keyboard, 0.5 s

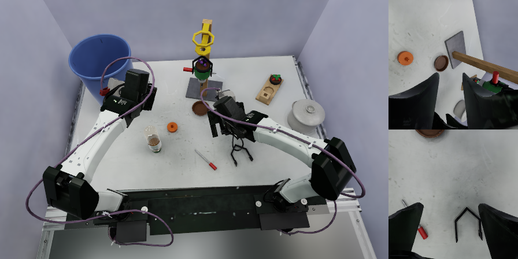R 121 827 457, -14 76 63, 96 -5 27, 88. L -159 708 523, -6 65 76, 32 -70 63, 35. Camera 957, 0 88 47, 100 0 0

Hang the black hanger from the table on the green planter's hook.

R> d18 f16 s19 k10 q1 l2 L> a48 f19 s29 k5 q2 j7
